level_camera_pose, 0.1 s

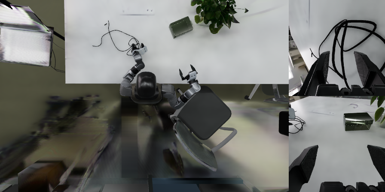R 302 1167 168, -35 29 89, 94 3 35, 82. L -77 1269 352, -22 68 70, 29 73 -62, 40. Camera 1333, 0 100 -3, 100 0 0
R576792292465529589594503535082 L481817338478568570529573438040

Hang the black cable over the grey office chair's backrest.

R573792294461528588592500540082 L481817337481568571529573437041
